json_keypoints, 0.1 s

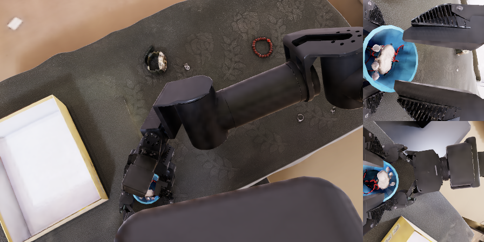R 211 82 112, -37 39 -84, 72 70 0, 44. L 223 74 29, 68 -48 -56, -58 -81 0, 64. Camera 158 11 928, 21 -10 -97, -44 -90 0
{"right": {"points": [255.3, 35.4, 213.5, 187.8, 59.7, 112.2, 233.5, 104.2, 112.5]}, "left": {"points": [141.6, 132.3, 96.1, 198.1, 40.3, 29.0, 247.2, 108.4, 29.4]}}

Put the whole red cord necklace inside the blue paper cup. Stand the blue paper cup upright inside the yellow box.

{"right": {"points": [256.0, 35.1, 212.9, 186.1, 56.4, 111.5, 236.4, 105.3, 111.4]}, "left": {"points": [141.7, 132.3, 96.2, 201.8, 45.2, 29.2, 243.7, 103.3, 29.5]}}
